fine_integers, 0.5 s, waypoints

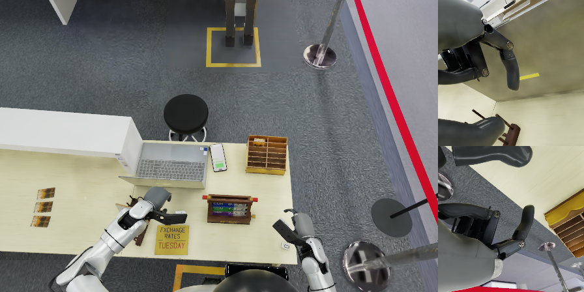R 385 -208 206, 46 58 -67, 84 -54 10, 45, tips 71 85 127, 70 131 145, 46 91 76, 21 106 83, 1 113 79. L 410 279 206, 6 -2 -100, -98 18 -6, 31, tips 59 -107 102, 57 -139 125, 32 -104 59, 13 -114 66, -8 -116 61. Camera 71 36 1385, 47 3 -88, 6 -100 0
38499,-20846,20583,-22740,-13032,-10793,4528,7125,8451,12688,6969,13074,14527,4577,9057,7562,2072,10578,8315,106,11331,7876,41027,27907,20607,-19850,23936,-815,3050,5907,-10747,10177,5701,-13860,12472,3189,-10364,5912,1293,-11374,6609,-834,-11558,6106

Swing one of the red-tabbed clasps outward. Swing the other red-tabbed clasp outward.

39908,-18760,21414,-22244,-14084,-9740,3905,7033,8716,12474,6886,12872,14491,4577,9057,7562,2072,10579,8315,106,11331,7876,41814,24881,21271,-20142,24372,-2665,2635,5886,-10883,9995,5672,-13707,12424,3189,-10364,5912,1293,-11374,6610,-834,-11558,6106
